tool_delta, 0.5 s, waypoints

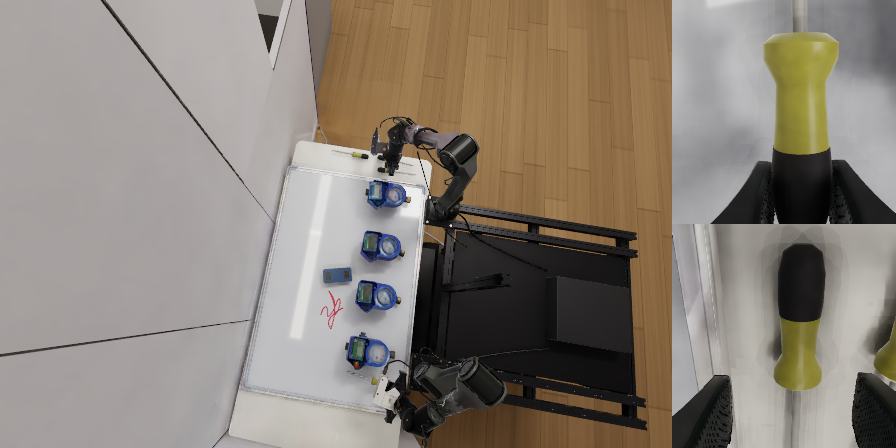R 221 1224 554, 3 99 -10, 16 10 98, 46. L 177 1226 -278, -20 96 21, 33 -14 93, 20. Camera 1288, 0 97 24, 100 0 0

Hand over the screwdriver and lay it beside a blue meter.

R503504531497502503501 L498506521497499489480
